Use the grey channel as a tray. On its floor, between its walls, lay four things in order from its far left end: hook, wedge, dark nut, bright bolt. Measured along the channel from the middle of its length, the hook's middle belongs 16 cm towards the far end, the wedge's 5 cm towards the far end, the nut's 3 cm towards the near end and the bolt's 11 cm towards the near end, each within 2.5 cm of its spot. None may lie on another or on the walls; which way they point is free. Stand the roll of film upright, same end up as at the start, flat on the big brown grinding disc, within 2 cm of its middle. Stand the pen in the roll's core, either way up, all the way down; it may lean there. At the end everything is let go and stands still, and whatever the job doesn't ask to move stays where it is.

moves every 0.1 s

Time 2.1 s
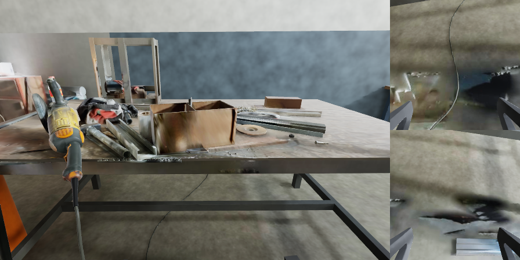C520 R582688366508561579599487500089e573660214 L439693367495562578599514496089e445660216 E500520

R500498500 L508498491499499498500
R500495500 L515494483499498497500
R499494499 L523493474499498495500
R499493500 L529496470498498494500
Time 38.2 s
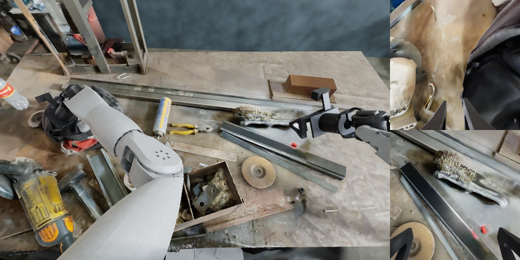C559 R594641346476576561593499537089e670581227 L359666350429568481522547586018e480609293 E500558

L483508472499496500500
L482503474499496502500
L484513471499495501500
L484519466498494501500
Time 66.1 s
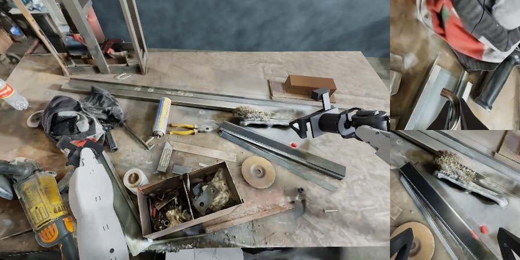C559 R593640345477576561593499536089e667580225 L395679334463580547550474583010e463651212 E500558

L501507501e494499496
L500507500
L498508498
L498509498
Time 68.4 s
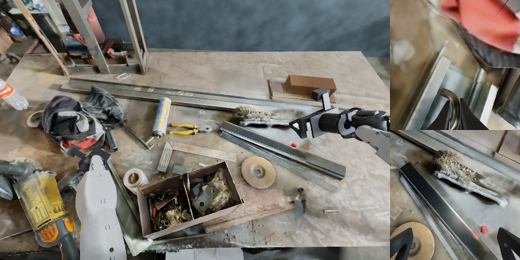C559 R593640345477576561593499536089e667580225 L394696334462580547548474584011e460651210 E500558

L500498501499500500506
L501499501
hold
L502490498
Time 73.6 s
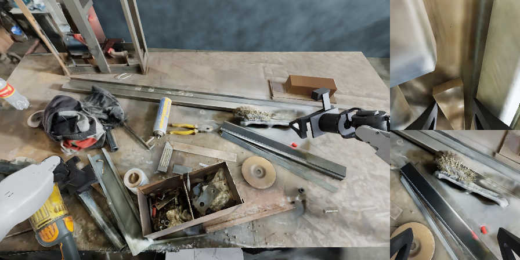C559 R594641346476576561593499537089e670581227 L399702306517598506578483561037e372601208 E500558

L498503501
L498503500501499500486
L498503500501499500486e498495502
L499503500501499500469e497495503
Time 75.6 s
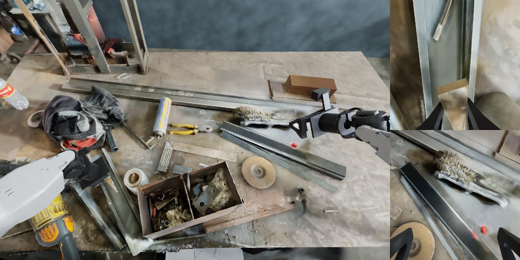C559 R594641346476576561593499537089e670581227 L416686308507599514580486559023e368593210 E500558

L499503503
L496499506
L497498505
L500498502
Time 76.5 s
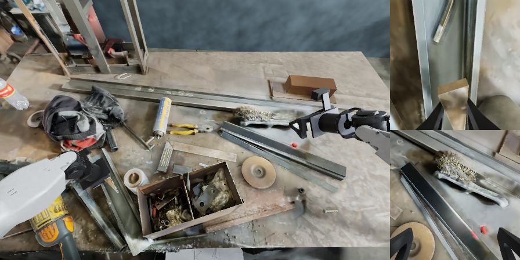C559 R594641346476576561593499537089e670581227 L415687309507599514580486559023e368593211 E500558

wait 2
L499505501501501501490
L499511503
L500517503
L503522501
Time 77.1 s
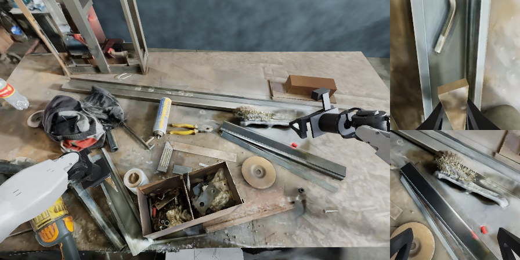C559 R594641346476576561593499537089e670581227 L413691310505599516580487558023e369596211 E500558

R501490500500497501500 L504520500
R503480500499494502500 L503515500
R509469501498491502500 L503509500
R513459504499489501500 L502504501
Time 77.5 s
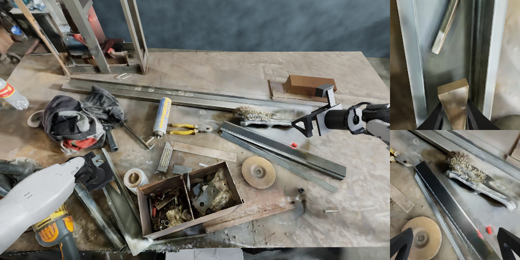C559 R593634345466576555588506548089e672575226 L414697310505599516580487558023e372600211 E500558

R512463504499491500500 L502503501e499497503
R516470498498489499500 L502503500e499497504
R516472491496484500500 L501502501
R522488482495483497495 L498500502
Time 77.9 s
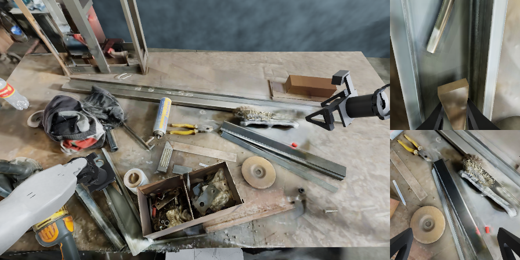C559 R598623342454578543576509565088e674566225 L415699310506599515581486557023e372600212 E500558

R528501480496484495495
R524515475496485495492 L500500500500500500514
R521523475496487494495 L500500500500500500507
R517521478497489495500 L499500500500500500506
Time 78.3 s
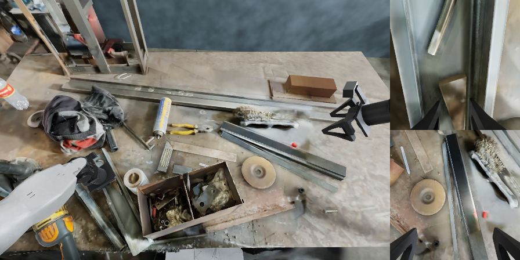C559 R606628333452583529561507579079e676559221 L415699310506599515581486557030e372600212 E500558

R514522478497491495495
R515524478497491495495
R516527476496490495500
R511519484497493497500 Le497495503
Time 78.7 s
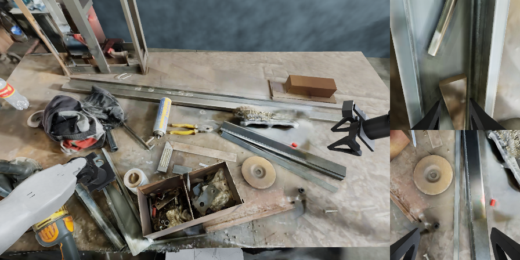C559 R611638324455587519550507586075e677557219 L415699310506599516581486557030e371600212 E500558

R511518484498494496495 L500493499e495490503
R512521481498492496495 L499485500
R515526477497491495500 L498482500
R510520483497494496500 L500487500
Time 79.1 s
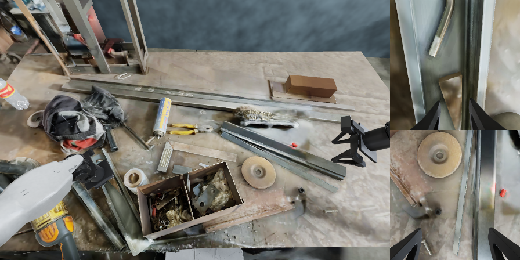C559 R615645318458590513542507591070e677556218 L414695311506598516581486557030e370597213 E500558

R509519483498494497494 L499483499501499498500
R511522481499492496494 L499475499501498496500
R515527476498491495500 L497469498501498495500
R510520481497494497500 L494478501501499497500
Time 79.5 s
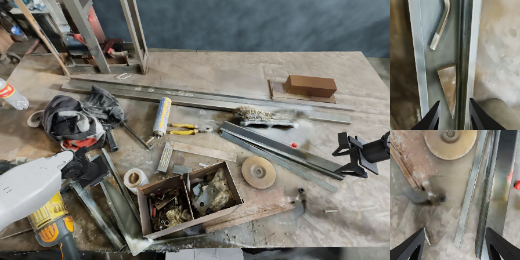C559 R619656310462592505531507595064e677556217 L414685312511598519578480559030e366588212 E500558

R509518483498494497494 L492478501502499496500
R511521482500492497494 L492474502504499493500
R513527477499492496500 L488471499503499492500
R510521480498495497500 L486479499502499497500e499496481
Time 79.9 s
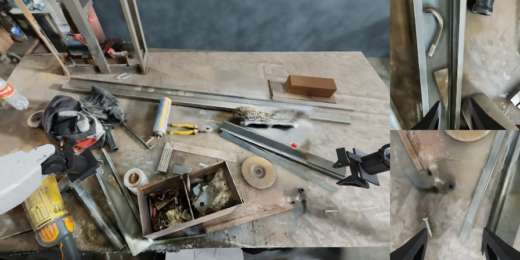C559 R623664302466594500522507597058e677557216 L410674316517595525576471559030e362578211 E500558

R509518483499495498493 L488486496501503500507e500499483
R510521482501493498493 L484495486500507503507e497488487
R514526478501493496500 L478494487500510507505e493477493
R510520478499495497500 L482495490500508507500e494480497
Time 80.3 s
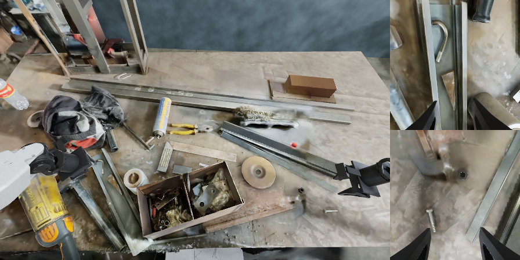C559 R627673295470595498513506599051e677557215 L404671315514595526581473553036e361575208 E500558

R508518481501496499492 L483494490500508508508
R510520481503495499492 L487496488501509507508
R513525476503494498500 L484498483500510509505
R509520478500496499500 L486499486500508508500
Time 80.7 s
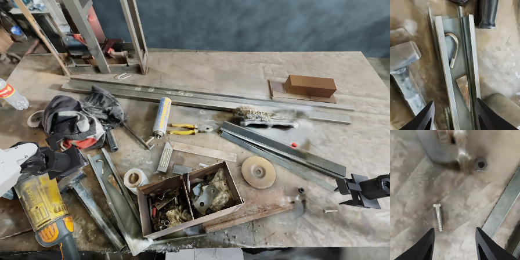C559 R630681288471596500506502600043e677556214 L398667315509596528587479545043e359567209 E500558

R505517485501498500495 L488495480500507506507e508526460
R504516491502498499495 L488493472499508505507e514541446
R504517490502497499500 L489495468499506503500e518545441
R501516487 L489495469499504502500e518537447
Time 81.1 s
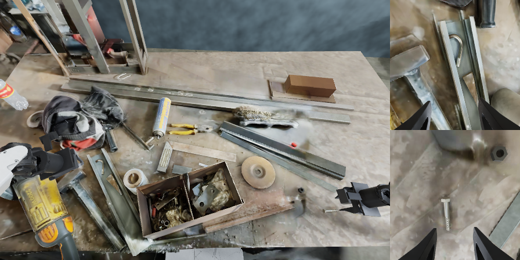C559 R631686283473596502504500600038e674556211 L394663313507595529591483536049e358573202 E500558

R499513490500498501500 L490496472499503501500e516528457
R500506496 L495499481e511517472
R500506499 L499500489
R498507500 L501499493
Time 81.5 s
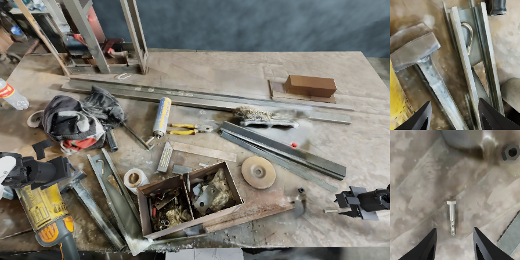C559 R633690283472596501501500600038e677559213 L393663305506596528592484535050e365581188 E500558

R497508500 L498493497
R496508499 L499494497
R498508498 L500496494
R499508498 L501497494
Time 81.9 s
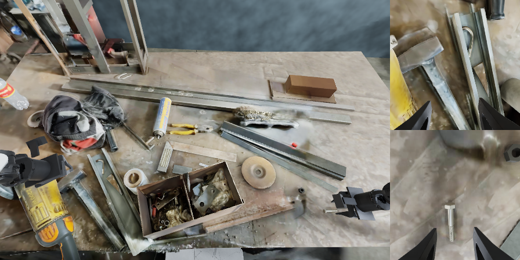C559 R633693283472596501501499600038e676562213 L391659305505596528592484535050e365581187 E500558

R498505499 L502499495
R498502499 L503500497
L503501497
L503501497
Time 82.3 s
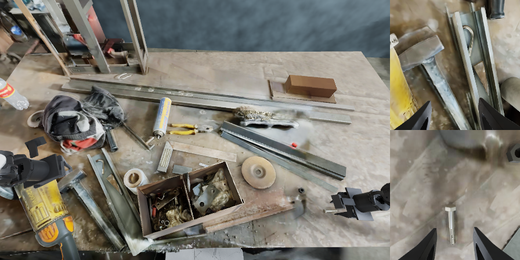C559 R632694283472596501501500600038e676563213 L391659304506596528592484535050e366582186 E500558

L502501498
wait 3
R499502498500498499500
R497504497500496499500
R494511496500496500500
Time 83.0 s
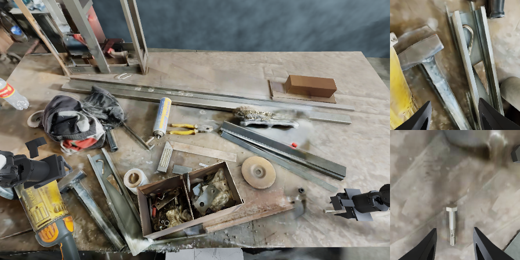C559 R632695282473596501498499600038e676564213 L391659304506596528592484535050e366582186 E500558

R493516496500496501500
R494516497
R495513499
R497508501
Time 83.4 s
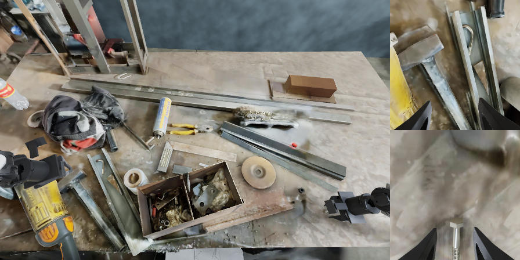C559 R630701281473596500495499600038e675569214 L391659304506596528592484535050e366582186 E500558

R499506501
R500503500
hold
R499502500500500499480
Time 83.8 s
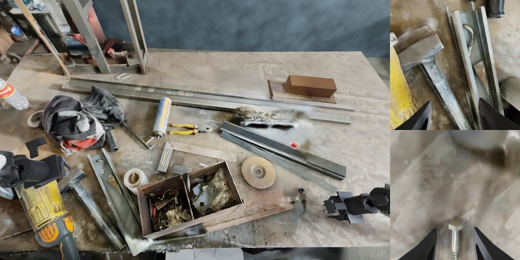C559 R630702281472596499495500600033e675570214 L391659304506596528592484535050e366582186 E500558

R499502500500500499480
R499501503501501500489
R499501507503501500500
R500501506
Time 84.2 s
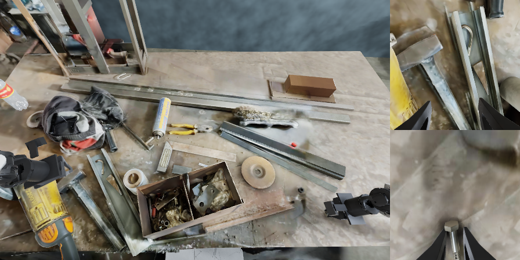C559 R628702278472596497495502600018e672569212 L389659306506596528593484534050e362581188 E500558

R500501506
R500501506503501500491
R500501506503501500491
R500501508503501500486
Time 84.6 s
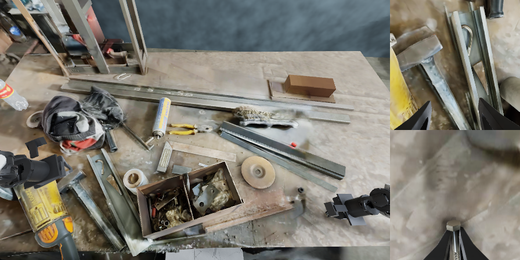C559 R628702277472596496495503600010e672569212 L389659306506596528593484534050e362581188 E500558

R500501509504501499490
R500492509504502499492
R499482509504502500492
R488470507501503502492
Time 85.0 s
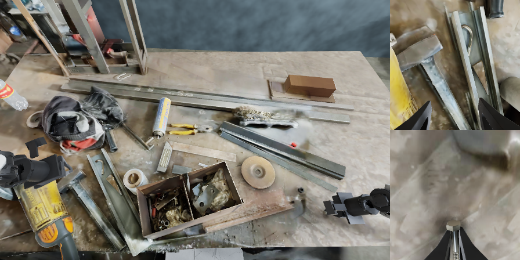C559 R626699278472596499497500600009e672567211 L389659306506596528593484534050e362581188 E500558

R479461503497504503492
R467460506497506504492
R457460507496508506492
R452462505496508506492
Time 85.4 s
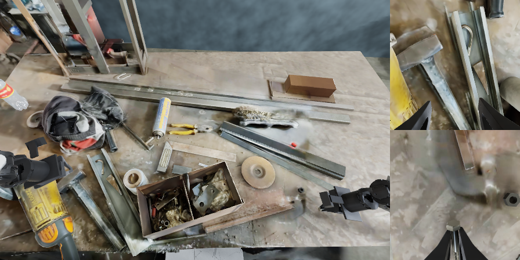C559 R612685279465594497508506600009e673562212 L389659306506596528593484534050e362581188 E500558

R451464505496507506492
R458470505498505505492
R464477506499503504492
R465481504499503503492
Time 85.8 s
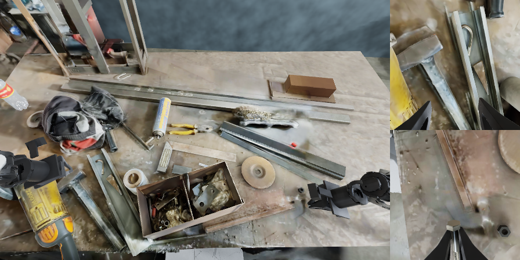C559 R597676280460591496514511598009e673563213 L389659306506596528593484534050e362581188 E500558

R475486504499502502492
R473485504500501502492
R470484505500502502492
R463482505499502503492
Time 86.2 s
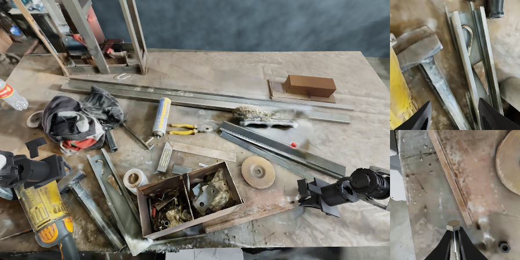C559 R586671281458591496517512598009e672567214 L389659306506596528593484534050e362581188 E500558

R472486504
R473487504500501502492
R469486504
R464483506500502502492
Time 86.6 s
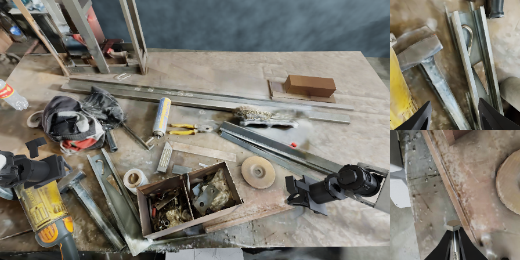C559 R575668282457590496519514597009e670574216 L389659306506596528593484534050e362581188 E500558

R470486504501501503492
R473487503
R471487503500501501492
R463484505e487531508
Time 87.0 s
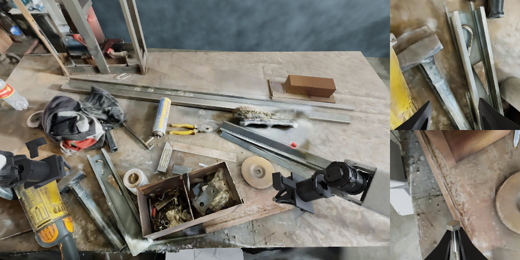C559 R564664284456590497521514597009e668581219 L389659306506596528593484534050e362581188 E500558

R470487503e490524505
R471489501500500503492
R469491498498501502492
R463486502
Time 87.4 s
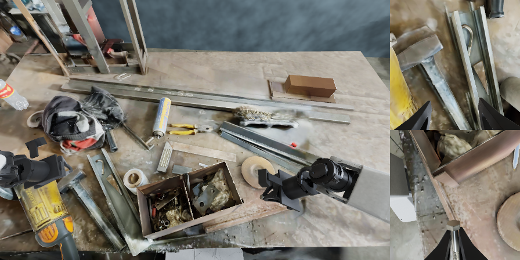C559 R553661284454589496522515596009e663591222 L389659306506596528593484534050e362581188 E500558

R470487503
R472487503501500502492
R471488504
R462486505500501502492e491496544
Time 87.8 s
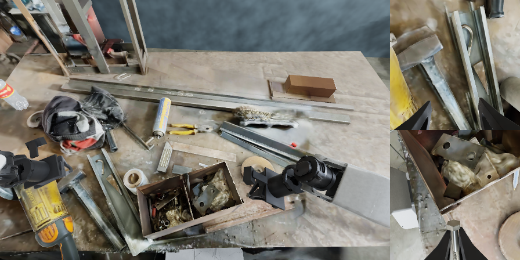C559 R542658284452588496522516596009e658599227 L389659306506596528593484534050e362581188 E500558

R470485504
R469483510e495480553
R463482511e490477564
R454480510501501500492e484477573
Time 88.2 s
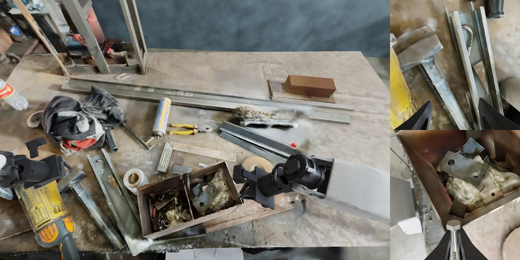C559 R535656285451587496522517596008e657597237 L389659306506596528593484534050e362581188 E500558

R458481508e485477568
R451479509e478476576
R445478509502501500492e471477581
R439477509e464479585
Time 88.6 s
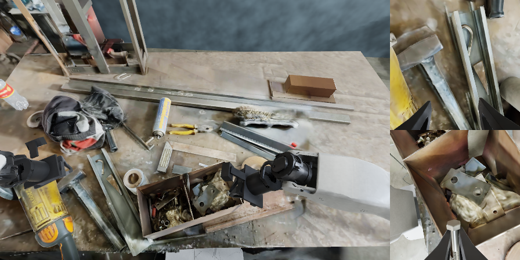C559 R526653286449586497523517596008e653595249 L389659306506596528593484534050e362581188 E500558

R447479508e467477577
R443479508e461483576
R440478508e455486575
R437478509502500499492e450489572
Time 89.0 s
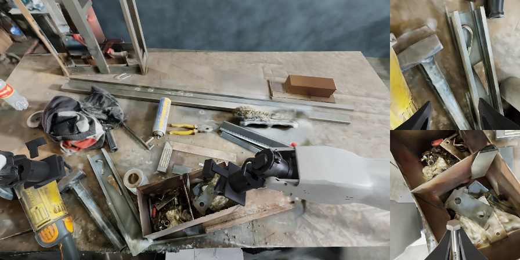C559 R513650287450586497524517596008e645593264 L389659306506596528593484534050e362581188 E500558

R449480507e459486559
R452482505e459490550
R455483505501500501492e461495541
R456485505
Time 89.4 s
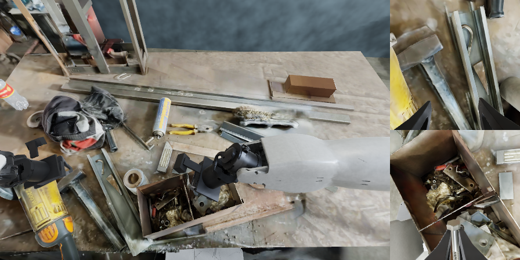C559 R496645289450587499525516596008e631591281 L389659306506596528593484534050e362581188 E500558

R473490501
R474493500e475491523
R471493501500501500492e470488527
R461488505
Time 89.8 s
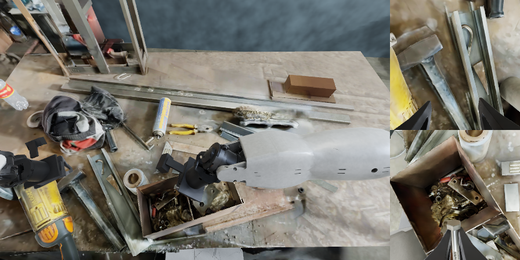C559 R485644289450587499526516595008e621590290 L389659306506596528593484534050e362581188 E500558

R469486504
R472492499500500500493e471489520
R471496500e467487522
R461491504
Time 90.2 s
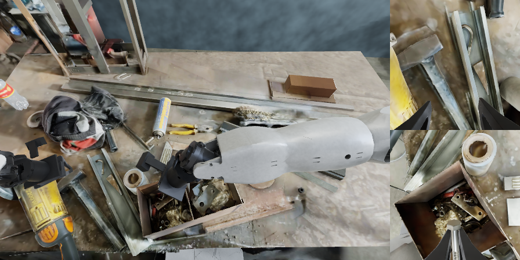C559 R474643290451587499527516595008e608589297 L389659306506596528593484534050e362581188 E500558

R469487503
R473495497500500500493
R471499498500502498493e465490515
R462499499e455488517
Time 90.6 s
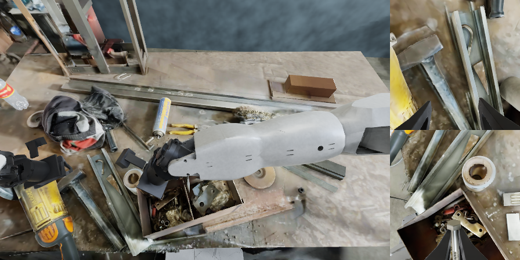C559 R462643290452588501529515594008e596588302 L389659306506596528593484534050e362581188 E500558

R471494497
R471495499501500499493
R471505499501502496493
R463508497501502496493
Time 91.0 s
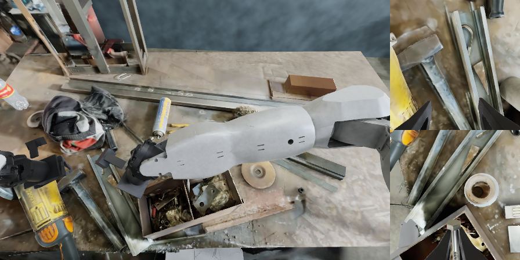C559 R450643292455589504532511594008e582587306 L389659306506596528593484534050e362581188 E500558

R472502491e466489508
R479510488499501497493e469490506
R482519493501503494493
R476522497502504493493
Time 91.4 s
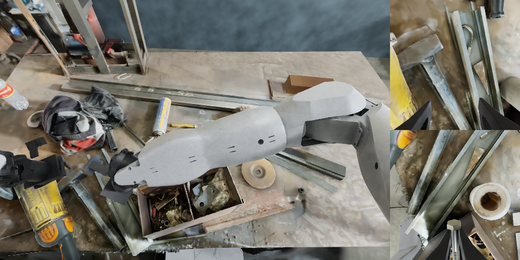C559 R442649289461592507536508593008e569586307 L389659306506596528593484534050e362581188 E500558

R482513489499501496493
R490518485499500496493
R497526489500502493493e480505496
R497534491501504491493e476509493
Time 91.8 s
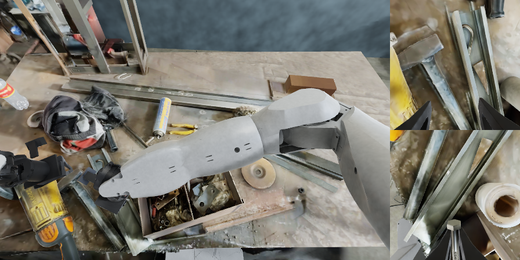C559 R439660286470595508538504592008e559589305 L389659306506596528593484534050e362581188 E500558

R495521488500502495493
R494518486499501496493
R496525488500502494493
R497532491501503492493
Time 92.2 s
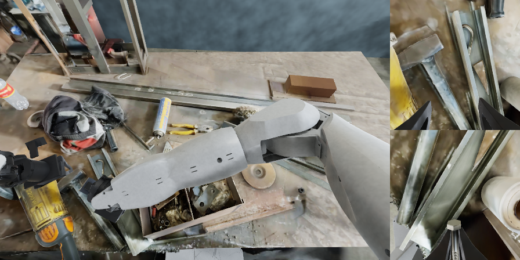C559 R438670282479597510541500591008e552594302 L389659306506596528593484534050e362581188 E500558

R497522488499502495493
R496516490499502497493e492518487
R497516494e495519487
R498519495499502498493
